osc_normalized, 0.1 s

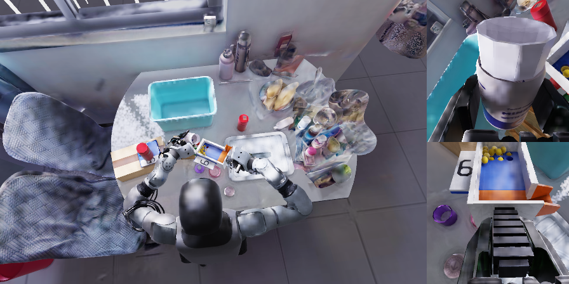R 257 -109 158, 41 66 -63, 85 -53 0, 22. L 361 50 195, 75 -60 -29, -61 -45 -65, 46. Camera -21 -20 1068, 37 -2 -93, -8 -100 -1

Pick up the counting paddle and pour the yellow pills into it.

[0.019, -0.021, 0.003, 0.014, 0.025, 0.013, 1.00, -0.018, 0.035, -0.016, -0.048, 0.037, 0.007, 1.00]
